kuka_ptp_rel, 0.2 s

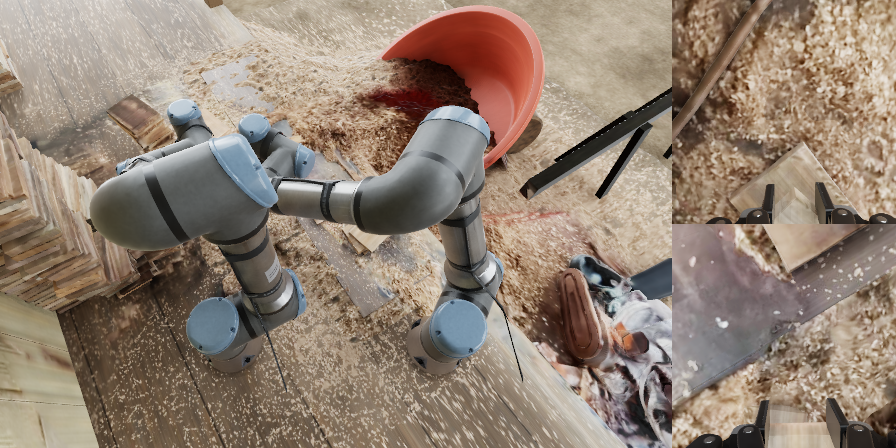R joints -30 -117 -96 -55 91 147, 422 211 41, -1 3 -100, -100 -5 1, 44. L joints -61 -97 -122 -53 90 -19, 457 368 45, -3 -2 -100, 74 -67 0, 33. Camera -181 16 984, 48 -2 -88, 1 -100 2

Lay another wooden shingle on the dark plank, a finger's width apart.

R: PTP_REL {A1 -0.13, A2 0.09, A3 -0.13, A4 0.03, A5 -0.01, A6 -0.23}
R: GRIP(44.6)
L: PTP_REL {A1 -0.09, A2 -0.03, A3 0.05, A4 -0.06, A5 -0.06, A6 -0.21}
L: GRIP(0.0)
